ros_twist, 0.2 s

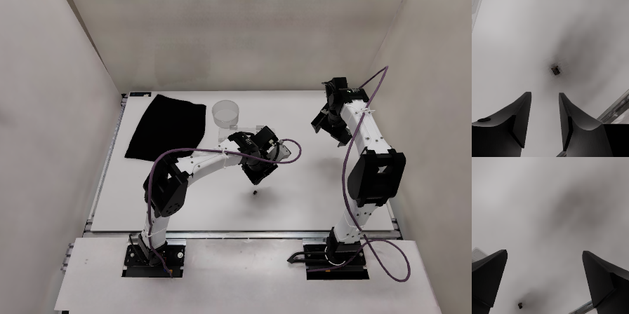R 388 -316 166, 29 -29 -91, -70 -71 1, 86. L 259 -41 94, 18 -31 -93, -86 -51 0, 34. Camera -183 23 954, 52 1 -85, 0 -100 -1

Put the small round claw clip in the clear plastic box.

right_twist: {linear: {x: 0.000, y: 0.000, z: 0.000}, angular: {x: 0.00, y: 0.00, z: 0.00}}
right_gripper: {position: 0.086}
left_twist: {linear: {x: -0.069, y: -0.010, z: -0.109}, angular: {x: 0.04, y: 0.06, z: 0.60}}
left_gripper: {position: 0.034}
